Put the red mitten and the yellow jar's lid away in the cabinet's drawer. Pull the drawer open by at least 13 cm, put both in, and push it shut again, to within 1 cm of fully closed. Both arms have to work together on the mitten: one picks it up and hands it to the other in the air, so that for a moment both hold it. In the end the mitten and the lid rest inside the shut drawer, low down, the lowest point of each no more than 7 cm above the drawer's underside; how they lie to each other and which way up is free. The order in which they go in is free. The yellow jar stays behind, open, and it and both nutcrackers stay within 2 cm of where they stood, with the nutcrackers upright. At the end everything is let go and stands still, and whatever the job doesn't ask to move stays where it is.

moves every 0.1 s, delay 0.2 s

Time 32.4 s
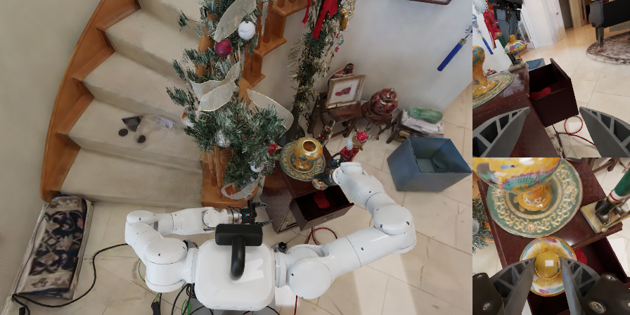C558 R613813410495591541600506497027e620702315 L547829373593531521512529405060e416761333

R503519488
R503520490498501501490
R502528491498501501490
R503535486497501502490
R501533493
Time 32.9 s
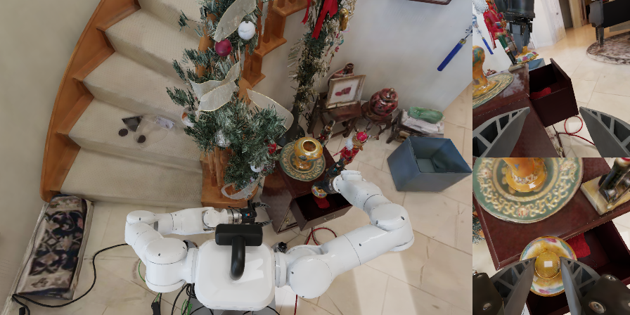C558 R615826404494592537599509494027e619705318 L547829373593531521512529405060e416761333

R501533497
R500534498
R499534501
R498535502
R498533504
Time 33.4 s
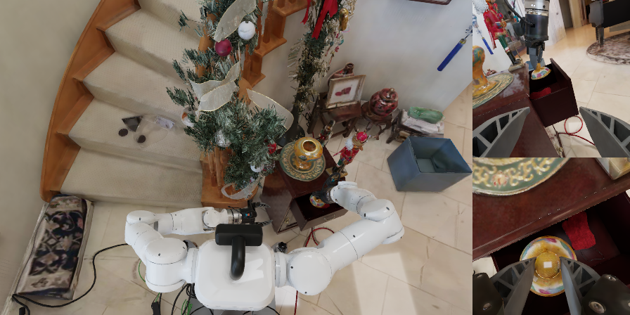C558 R616844399493593536599511493027e617713325 L547829373593531521512529405060e416761333

R497533507
R496533510
R495530510
R497528509
R497527508
